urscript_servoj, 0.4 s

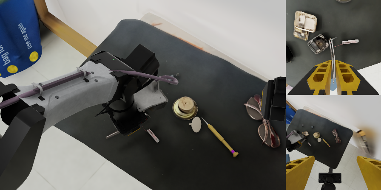R joints -12 77 97 -83 -5 -11, 277 -274 310, 47 -1 -88, 0 -100 1, 94. L joints -31 112 78 -51 3 20, 321 33 41, 5 -8 -100, -77 -64 1, 7. Camera -20 -50 819, 48 7 -88, 14 -99 0
servoj([-0.2097, 1.3392, 1.6957, -1.4471, -0.0825, -0.1933]) # right
rq_move(0) # right
servoj([-0.5338, 1.9539, 1.3587, -0.8897, 0.0506, 0.3417]) # left
rq_move(237) # left

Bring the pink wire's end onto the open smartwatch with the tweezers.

servoj([-0.5116, 1.9139, 1.3974, -1.0054, 0.0280, 0.7854]) # left
rq_move(240) # left
